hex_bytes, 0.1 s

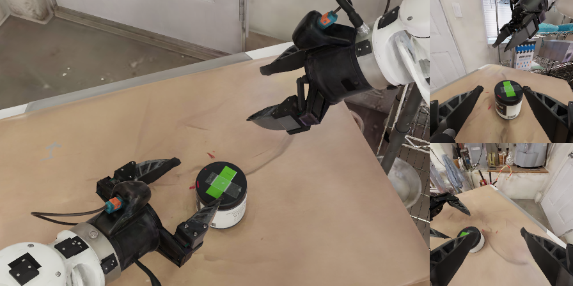R 61 554 457, -71 67 22, 30 0 95, 81. L -30 616 347, 65 31 70, 73 0 -68, 82. Camera 716, 0 83 56, 100 0 0

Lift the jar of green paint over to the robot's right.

7FA7D080D80E7927DB02778781F8497E3806816000
